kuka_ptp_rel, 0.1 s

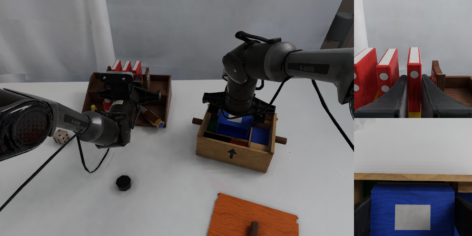R joints 7 128 -97 -19 50 51, 479 -153 63, 34 -11 -93, -32 -95 0, 81. L joints -16 143 -83 -22 -55 13, 599 118 104, 100 -9 -1, -9 -100 0, 14. Camera 16 -10 485, 74 1 -67, 1 -100 -1

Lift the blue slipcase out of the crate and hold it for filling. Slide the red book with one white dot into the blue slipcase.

R: GRIP(39.5)
L: GRIP(0.0)
